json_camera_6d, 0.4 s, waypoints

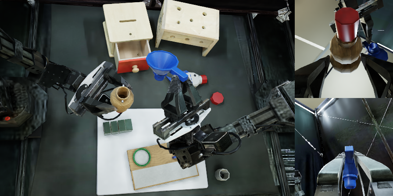R 66 -38 517, -8 -83 -55, 72 -43 54, 14. L -61 -1 585, 80 28 -53, 51 -77 37, 52. Camera 863, 17 -32 -93
{"right": {"position": [0.066, -0.038, 0.517], "rotation": [0.689, 0.354, -0.633, 0.720, -0.432, 0.543], "gripper": 0.014}, "left": {"position": [-0.061, -0.001, 0.585], "rotation": [0.303, 0.566, 0.767, 0.515, -0.774, 0.368], "gripper": 0.052}}

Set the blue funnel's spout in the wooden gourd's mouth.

{"right": {"position": [0.005, -0.002, 0.466], "rotation": [0.653, 0.653, -0.385, 0.757, -0.546, 0.358], "gripper": 0.000}, "left": {"position": [-0.061, -0.001, 0.585], "rotation": [0.304, 0.566, 0.766, 0.515, -0.775, 0.367], "gripper": 0.039}}
